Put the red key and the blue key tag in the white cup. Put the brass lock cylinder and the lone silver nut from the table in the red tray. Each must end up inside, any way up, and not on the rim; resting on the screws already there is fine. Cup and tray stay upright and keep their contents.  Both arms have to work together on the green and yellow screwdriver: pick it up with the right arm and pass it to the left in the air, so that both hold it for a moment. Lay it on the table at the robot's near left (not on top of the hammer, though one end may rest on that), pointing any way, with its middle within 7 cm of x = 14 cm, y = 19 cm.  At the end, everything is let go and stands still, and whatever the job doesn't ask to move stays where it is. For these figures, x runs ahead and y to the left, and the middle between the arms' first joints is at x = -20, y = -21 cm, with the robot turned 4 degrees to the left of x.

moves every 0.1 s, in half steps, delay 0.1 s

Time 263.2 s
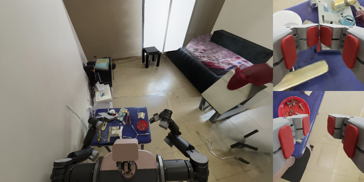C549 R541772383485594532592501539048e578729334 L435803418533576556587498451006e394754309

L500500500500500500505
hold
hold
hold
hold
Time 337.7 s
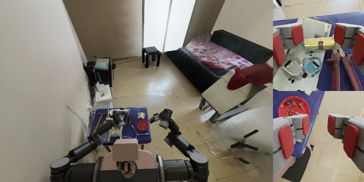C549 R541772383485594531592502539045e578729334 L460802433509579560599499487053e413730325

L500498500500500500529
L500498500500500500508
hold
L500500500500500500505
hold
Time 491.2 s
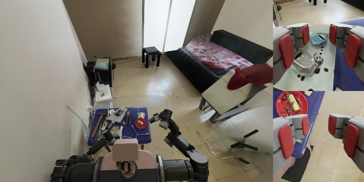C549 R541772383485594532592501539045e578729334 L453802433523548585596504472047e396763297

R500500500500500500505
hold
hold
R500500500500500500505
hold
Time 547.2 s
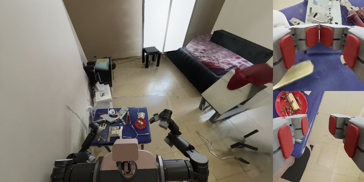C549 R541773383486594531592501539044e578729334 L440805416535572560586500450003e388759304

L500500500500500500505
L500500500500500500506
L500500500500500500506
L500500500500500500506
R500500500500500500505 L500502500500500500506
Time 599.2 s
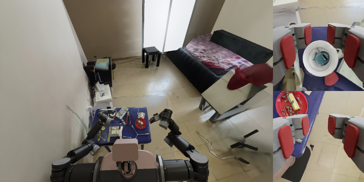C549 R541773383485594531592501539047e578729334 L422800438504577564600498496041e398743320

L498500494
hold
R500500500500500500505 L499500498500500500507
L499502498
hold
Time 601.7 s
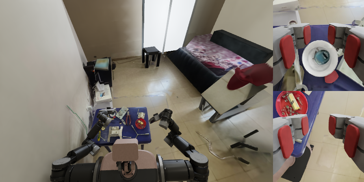C549 R541773383485594531592501539046e578729334 L422801437504577564600498496044e398744319

hold
hold
L500500500500500500505
hold
R500500500500500500505
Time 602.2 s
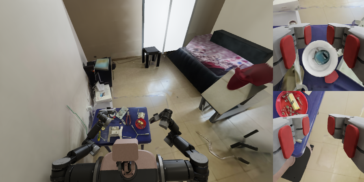C549 R541773383485594531592501539048e578729334 L422801437504577564600498496043e398744319

hold
hold
R500500500500500500505
hold
hold
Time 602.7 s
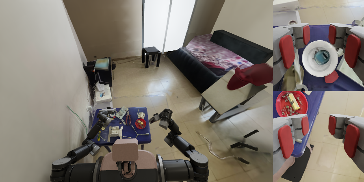C549 R541773383485594531592501539045e578729334 L422801437504577564600498496042e398744319

hold
L500500500500500500506
hold
hold
R500500500500500500505
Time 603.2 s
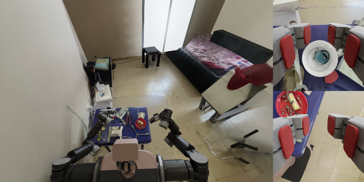C549 R541773383485594531592501539046e578729334 L422801437504577564600498496043e398744319

hold
hold
R500500500500500500505 L500500500500500500506
hold
hold
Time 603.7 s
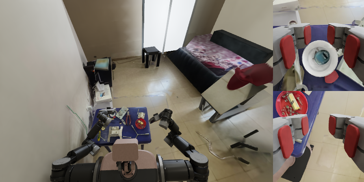C549 R541773383485594531592501539044e578729334 L422801437504577564600498496039e398744319

L500500500500500500506
hold
hold
L500500500500500500509
R500500500500500500505
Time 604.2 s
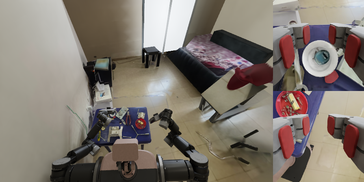C549 R541773383485594531592501539048e578729334 L422801437504577564600498496041e398744319

hold
L500500500500500500506
hold
hold
L500500500500500500507
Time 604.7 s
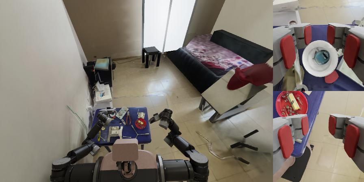C549 R541773383485594531592501539045e578729334 L422801437504577564600498496045e398744319

hold
R500500500500500500505
L500500500500500500506
hold
R499500498500500500505
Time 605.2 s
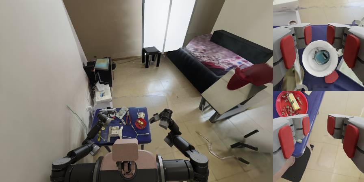C549 R541773383485594531592501539045e578729334 L422801437504577564600498496040e398744319

hold
hold
hold
hold
hold
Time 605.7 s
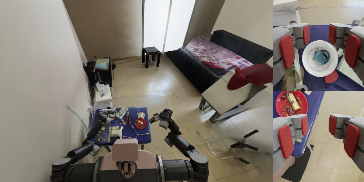C549 R541773383485594531592501539046e578729334 L422801437504577564600498496037e398744319

L500500500500500500505
R500500500500500500506
hold
hold
hold
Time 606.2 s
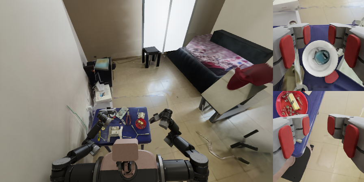C549 R541773383485594531592501539046e578729334 L422801437504577564600498496044e398744319

hold
hold
hold
hold
L500500500500500500505
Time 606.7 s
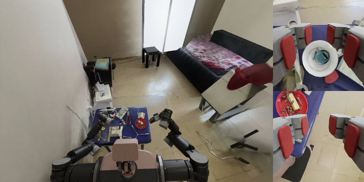C549 R541773383485594531592501539046e578729334 L422801437504577564600498496044e398744319

hold
R500500500500500500505
L500500500500500500505
hold
hold
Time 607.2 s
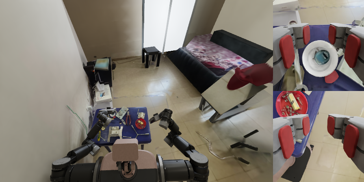C549 R541773383485594531592501539047e578729334 L422801437504577564600498496038e398744319

hold
hold
hold
hold
hold
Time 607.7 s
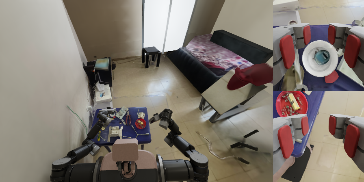C549 R541773383485594531592501539047e578729334 L422801437504577564600498496044e398744319

hold
R500500500500500500505 L501500498
L503500497
L503502497
L503500497
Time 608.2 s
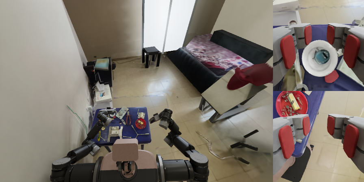C549 R541773383485594531592501539046e578729334 L422801437504577564600498496042e398744319

L503500497
L503500497
L503500497500500500505
L503500497
L503500497
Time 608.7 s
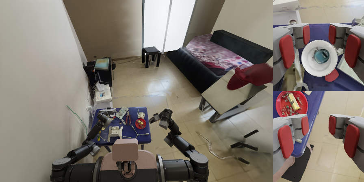C549 R541773383485594531592501539045e578729334 L422801436503577564600499496038e398745319

L503500497
R500500500500500500506
hold
hold
hold
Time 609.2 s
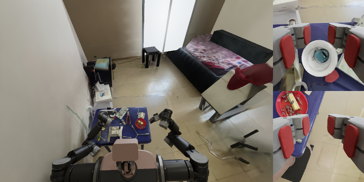C549 R541773383485594531592501539048e578729334 L422801436503577564600499496045e398745319

hold
hold
L500500500500500500507
hold
hold
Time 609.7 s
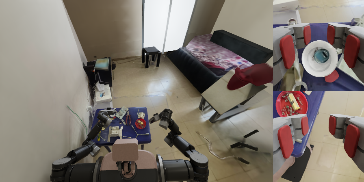C549 R541773383485594531592501539045e578729334 L422801436503577564600499496038e398745319

L500500500500500500507
hold
hold
L500500500500500500505
R500500500500500500505
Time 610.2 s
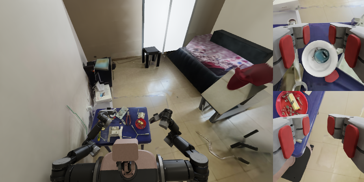C549 R541773383485594531592501539049e578729334 L422801436503577564600499496039e398745319

hold
L500500500500500500507
hold
hold
hold
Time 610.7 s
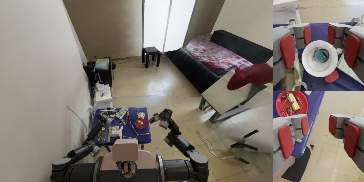C549 R541773383485594531592501539045e578729334 L422801436503577564600499496045e398745319

hold
R500500500500500500505 L500500500500500500505
hold
hold
R500500500500500500505 L500500500500500500505
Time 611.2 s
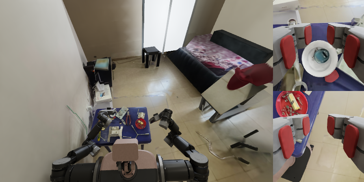C549 R541773383485594531592501539048e578729334 L422801436503577564600499496043e398744319

hold
L499484502496506501500
L499468504492514502506
L501456502492522502505
L503456495490526503500
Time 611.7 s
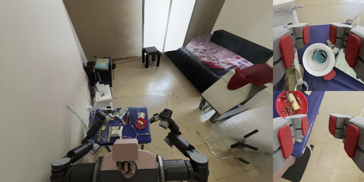C549 R541773383485594531592501539044e578729334 L424796435509580559599499486039e397740322

L515472473491528505506
L525488453491528505500
L531500443487528504500
L533498442487530504506
R500500500500500500505 L533500444489530503500
